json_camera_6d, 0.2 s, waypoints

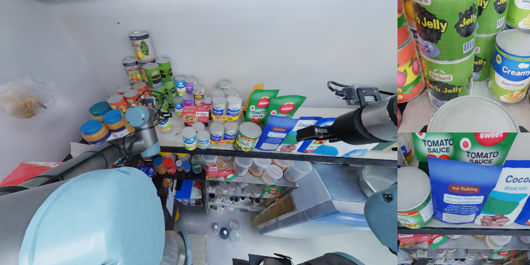R 361 21 410, 11 24 97, 99 2 -12, 88. L -214 -98 760, 2 -13 99, 100 -5 -3, 73. Camera 596, -5 -67 -74
{"right": {"position": [0.361, 0.021, 0.410], "rotation": [0.050, -0.971, 0.235, 0.993, 0.023, -0.116], "gripper": 0.088}, "left": {"position": [-0.214, -0.098, 0.760], "rotation": [-0.053, -0.990, -0.128, 0.998, -0.050, -0.025], "gripper": 0.073}}

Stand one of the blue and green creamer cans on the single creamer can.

{"right": {"position": [0.361, 0.021, 0.410], "rotation": [0.050, -0.971, 0.234, 0.993, 0.023, -0.116], "gripper": 0.088}, "left": {"position": [-0.200, -0.165, 0.731], "rotation": [-0.067, -0.989, -0.135, 0.998, -0.067, -0.008], "gripper": 0.034}}
